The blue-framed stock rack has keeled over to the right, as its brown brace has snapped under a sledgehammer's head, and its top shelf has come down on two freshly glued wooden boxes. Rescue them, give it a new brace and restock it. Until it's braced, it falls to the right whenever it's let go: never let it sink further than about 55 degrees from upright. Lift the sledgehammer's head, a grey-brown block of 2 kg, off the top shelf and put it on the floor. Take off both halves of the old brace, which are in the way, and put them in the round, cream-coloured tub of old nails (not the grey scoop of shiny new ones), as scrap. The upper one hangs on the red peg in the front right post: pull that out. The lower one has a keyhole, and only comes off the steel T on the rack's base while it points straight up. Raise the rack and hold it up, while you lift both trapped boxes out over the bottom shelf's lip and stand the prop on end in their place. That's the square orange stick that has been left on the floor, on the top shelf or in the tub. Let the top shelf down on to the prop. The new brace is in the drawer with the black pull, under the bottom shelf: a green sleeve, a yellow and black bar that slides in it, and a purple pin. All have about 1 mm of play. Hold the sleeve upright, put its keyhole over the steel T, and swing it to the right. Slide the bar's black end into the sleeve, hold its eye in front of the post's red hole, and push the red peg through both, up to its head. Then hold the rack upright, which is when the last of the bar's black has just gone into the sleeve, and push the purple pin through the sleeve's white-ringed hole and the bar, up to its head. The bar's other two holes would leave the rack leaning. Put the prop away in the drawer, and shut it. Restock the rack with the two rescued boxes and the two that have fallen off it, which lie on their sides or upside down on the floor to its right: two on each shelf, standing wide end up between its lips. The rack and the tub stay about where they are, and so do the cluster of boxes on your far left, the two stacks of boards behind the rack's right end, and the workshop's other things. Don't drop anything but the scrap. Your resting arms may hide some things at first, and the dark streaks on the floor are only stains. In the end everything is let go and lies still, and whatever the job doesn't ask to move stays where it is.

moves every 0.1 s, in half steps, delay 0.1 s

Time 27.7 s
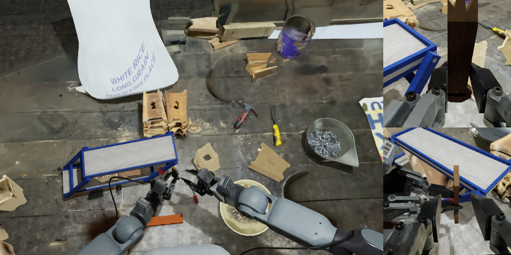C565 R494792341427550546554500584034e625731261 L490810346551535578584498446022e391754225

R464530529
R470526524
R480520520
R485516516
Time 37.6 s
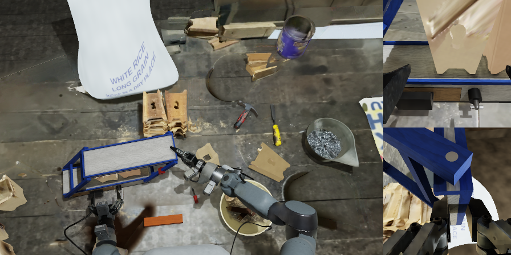C565 R481814374417499555500400499016e588752284 L413838337482534592598501519096e396754204

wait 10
R489492499
R476480497
R459470493
R448462490
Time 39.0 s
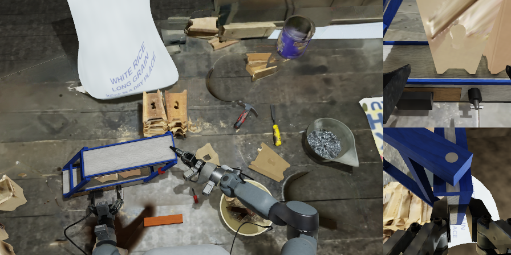C565 R479813374417500556499400499016e589752284 L413838337482534592598501519096e396754204

R443462487
R443464487
R440468486
R439470485
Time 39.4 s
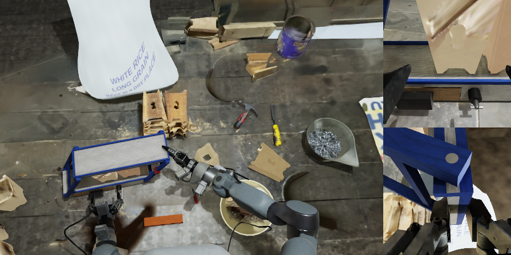C565 R471808373417500556499400499016e588752285 L413838337482534592598501519096e396754204

R444476485
R450480486
R467488489
R482494492
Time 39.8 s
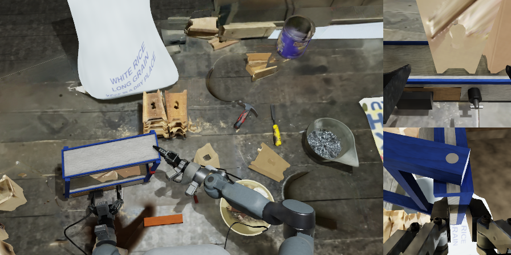C565 R463804371417500556500400499016e586752286 L413838337482534592598501519096e396754204

R490496495
R490496495
R490496495
R490496495
R490496495
R490496495
R490496495
R490496495
R490496495
R490496495
R490496495
R490496495 L496508522
R490496495 L493518546
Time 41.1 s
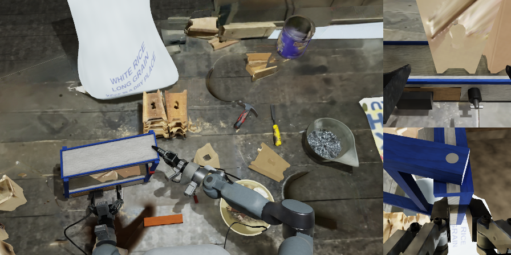C565 R463804371417500556500400499016e586752286 L413838338482535592598500519096e397755207

R490496495 L489524572
R490496495 L487532581
R490496495 L484528573
R490496495 L482524558
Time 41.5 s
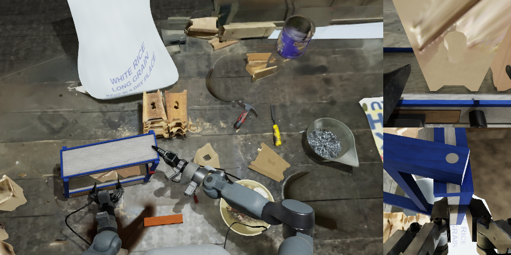C565 R463804371417500556500400499016e586752286 L411844355482534592598500519096e401761216

R490496495 L485520540
R490496495 L490516531
R490496495 L495510515497500500460
R490496495 L498504504497500500460
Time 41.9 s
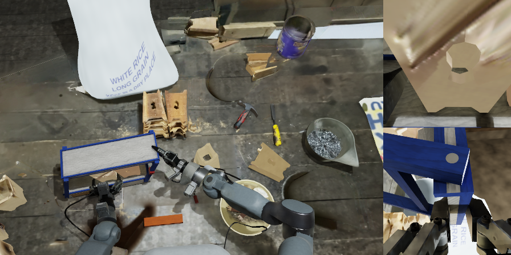C565 R463804371417500556500400499016e586752286 L409846360482535592598500519087e403763221

R490496495 L500500500500500500462e507504496
R490496495 L500500500500500500473e507504496
R490496495 L499500499500498500473
R490496495 L499500499500500500473
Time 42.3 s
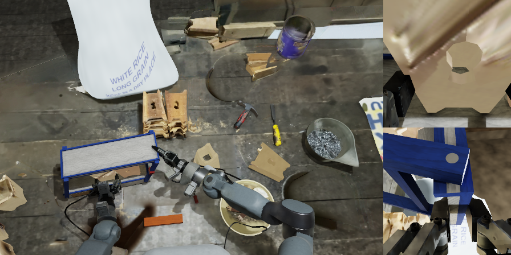C565 R463804371417500556500400499016e586752286 L409846360482535592598501519077e404764221

R490496495
R490496495
R490496495
R490496495
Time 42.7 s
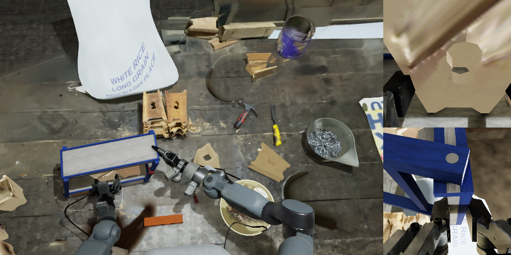C565 R463804371417500556500400499016e586752286 L410846360482535592598500519077e403763220

R490496495
R490496495
R490496495
R490496495
R490496495
R490496495
R490496495
R490496495
R490496495
R490496495 L500482500
R490496495 L500466500
R490496495 L501462492
R490496495 L505472482
R490496495 L513490446
